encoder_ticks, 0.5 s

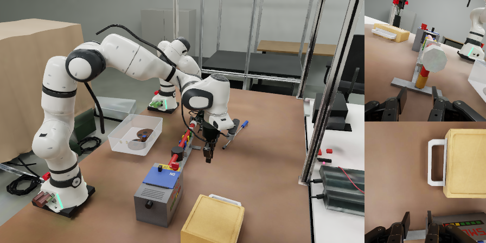R joints 28 17 -4 -106 2 121 23, 553 -276 224, -1 1 -100, -1 -100 -1, 34. L joints -69 52 47 -146 -126 67 147, 338 198 67, 1 -99 -17, -95 -6 31, 44. Camera 767 -1175 890, -31 83 -47, 94 35 0
2366,2236,2002,843,2076,3422,2313,34,1264,2640,2582,390,616,2808,3718,44

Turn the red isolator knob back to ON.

2393,2015,2027,540,2054,3512,2335,34,1264,2640,2583,390,616,2807,3718,44
